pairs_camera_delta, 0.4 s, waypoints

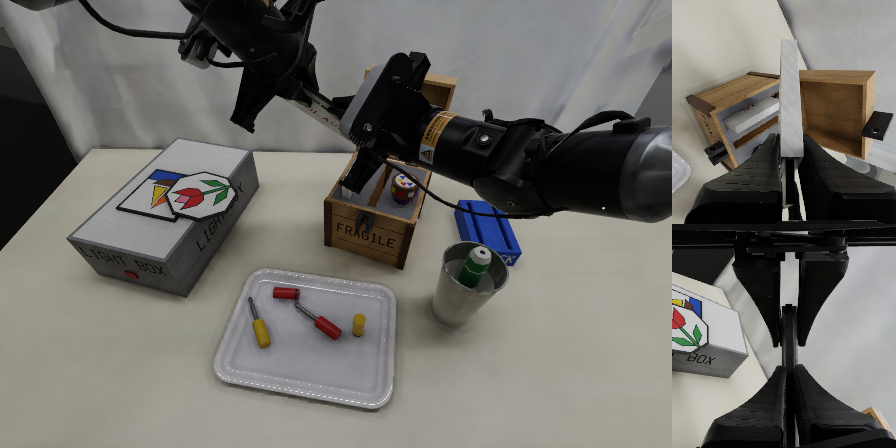R 6 -141 403, -69 -43 58, 49 -87 -6, 5. L -40 -168 410, 33 12 94, 49 -87 -6, 12. Camera 492, 1 -68 -73

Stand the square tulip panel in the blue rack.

R: position x=+5 y=+4 z=-13 rotation rx=-0.1 ry=+0.1 rz=-0.2 grip=-5 | L: position x=+1 y=+0 z=+0 rotation rx=-0.3 ry=+0.3 rz=-0.2 grip=-12
